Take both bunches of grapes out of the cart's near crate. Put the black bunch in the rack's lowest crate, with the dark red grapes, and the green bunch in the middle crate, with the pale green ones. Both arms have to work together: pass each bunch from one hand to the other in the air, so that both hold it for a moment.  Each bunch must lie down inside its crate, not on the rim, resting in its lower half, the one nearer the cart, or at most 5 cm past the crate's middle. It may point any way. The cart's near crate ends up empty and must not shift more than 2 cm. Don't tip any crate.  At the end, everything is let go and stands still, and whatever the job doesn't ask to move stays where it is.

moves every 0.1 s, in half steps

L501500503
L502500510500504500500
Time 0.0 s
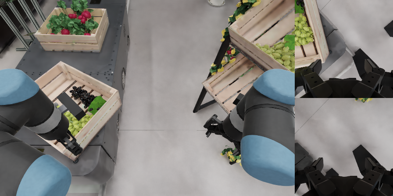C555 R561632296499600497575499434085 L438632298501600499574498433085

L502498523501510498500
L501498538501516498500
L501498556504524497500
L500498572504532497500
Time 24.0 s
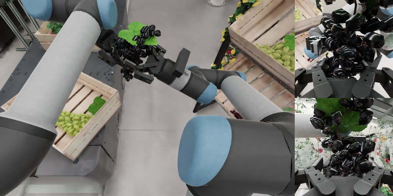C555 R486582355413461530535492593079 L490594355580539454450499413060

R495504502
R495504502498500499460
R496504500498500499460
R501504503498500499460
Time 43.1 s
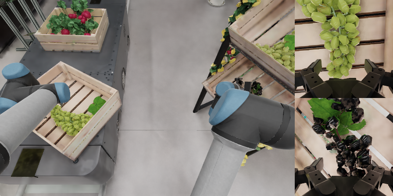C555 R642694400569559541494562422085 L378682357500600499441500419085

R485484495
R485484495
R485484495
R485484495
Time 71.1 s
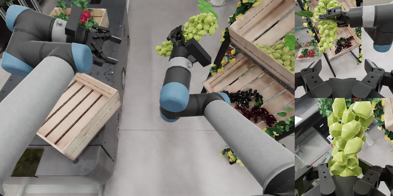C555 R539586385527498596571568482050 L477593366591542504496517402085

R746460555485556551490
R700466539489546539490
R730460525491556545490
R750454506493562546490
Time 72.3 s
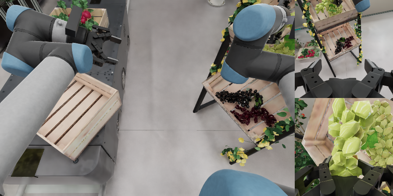C555 R618574382576531557502586449048 L477593366591542504496517402085

R582470458504526511490
R547478474504516506490
R523484485503508504490
R511486492
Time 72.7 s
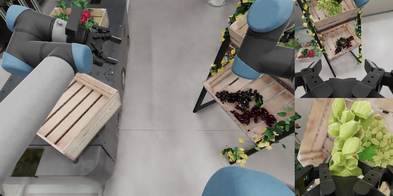C555 R625572379579534550495586450047 L477593366591542504496517402085

R505488494
R503488495
R500490496
R499492497
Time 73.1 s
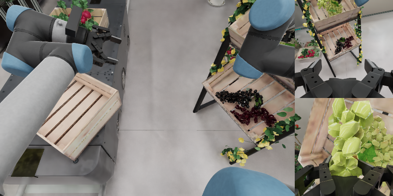C555 R626571378580534550494587451047 L477593366591542504496517402085

R498496499
hold
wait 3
R505502512494496495490
R509500522487494491490
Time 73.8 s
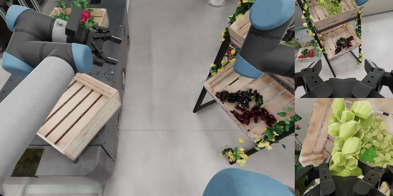C555 R626570378580533550495587450047 L477593366591542504496517402085

R514498534482490486490
R519498541479488485490
R517500538481490488490
R519502539481490488490
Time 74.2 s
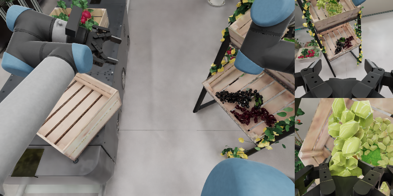C555 R628569382580533551502583444047 L477593366591542504496517402085

R520502539480490487490
R521502542479490485490
R524502546477488484490
R519504539480490487490
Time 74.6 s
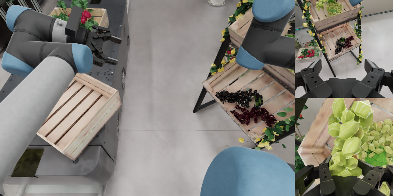C555 R630568386579532552509578438047 L477593366591542504496517402085

R520504539480490487490
R519506541480488487490
R520506544479488485490
R522506545479486485490
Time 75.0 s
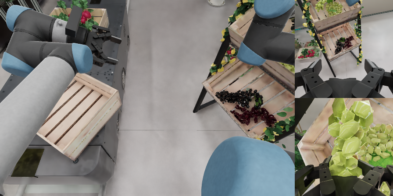C555 R632568391579532553517572432047 L477593366591542504496517402085

R521510547477482484490
R518514548477480484490
R518518549477476484490
R513518540481480488490
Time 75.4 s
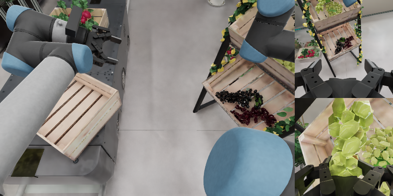C555 R634568396577531556527564428047 L477593366591542504496517402085

R510524539481476488490
R508528538483474489490
R505534538483470489490
R502538539483466489490
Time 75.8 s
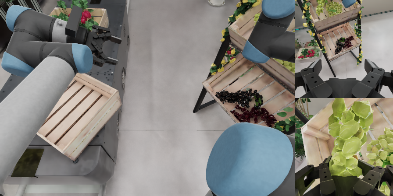C555 R634570400573532561536558427047 L477593366591542504496517402085

R502544541481464488490
R500548540480462490490
R500540531486470493490
R500542531486470493490
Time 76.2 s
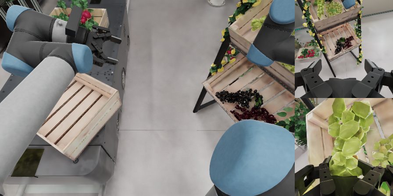C555 R634574405564533570550550430047 L477593366591542504496517402085

R500542531486470493490
R501546534484466492490
R502540528486472493490
R501542530486472493490
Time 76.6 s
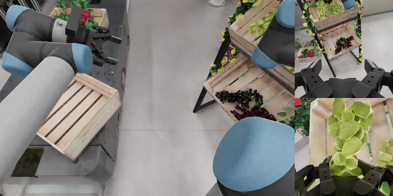C555 R634577408556535575561545434047 L477593366591542504496517402085

R501542530486470493490
R499546533484468492490
R500540527488474494490
R500540527486472493490
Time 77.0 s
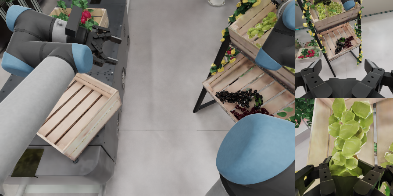C555 R633581411548537580570539440047 L477593366591542504496517402085

R500538527486472493490
R502538528486472493490
R502538528488472494490
R504536522490480497490
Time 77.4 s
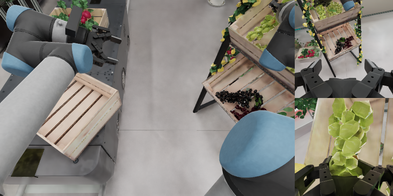C555 R633584414541540582577534446047 L477593366591542504496517402085

R509534518492486498490
R510526512496492500538
R507520508496496500538
R506516505498498499538
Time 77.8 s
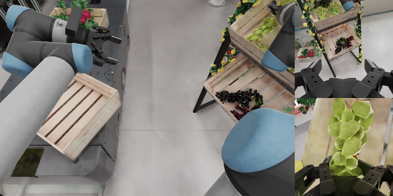C555 R633586416536542583580532449050 L477593366591542504496517402085

R504512505498500499538
R504512505500500500533
R505510503499500502519
R503510504499500502506
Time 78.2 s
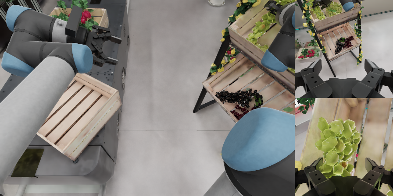C555 R634587416536542583580532449085 L477593366591542504496517402085

R502508501
R502506501
hold
hold
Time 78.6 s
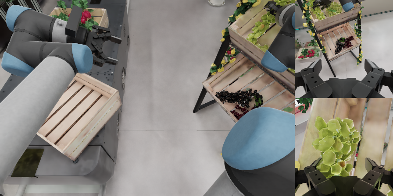C555 R634588416536542583580532449085 L477593366591542504496517402085

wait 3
R496496494
R494494490
R494492486
R493488483
R491488482
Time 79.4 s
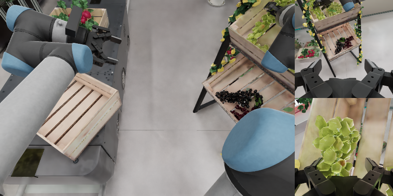C555 R634588415536542583580532449085 L477593366591542504496517402085

R491488482
R490488484
R492488485
R494488486
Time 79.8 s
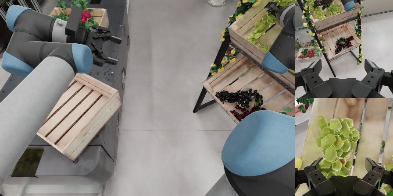C555 R633587414536543583580532449085 L477593366591542504496517402085

R493488487
R493488487
R493490487
R495490488
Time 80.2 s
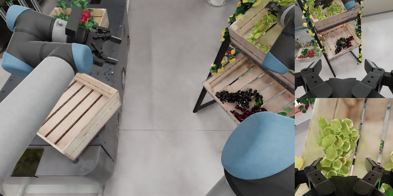C555 R633586413536543583580532449085 L477593366591542504496517402085

R495490488
R495490488
R494490490
R494490490
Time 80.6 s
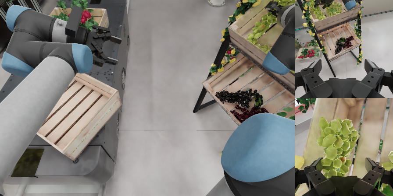C555 R632586412536543583580532449085 L477593366591542504496517402085

R494490490
R494490490
R494490490
R494492490
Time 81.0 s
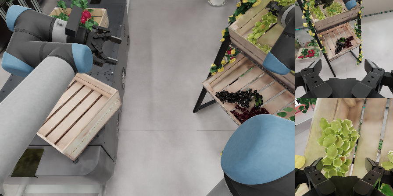C555 R632585411536543583580532449085 L477593366591542504496517402085

R496492491
R496494494
R496494494
R497494496
R497494496
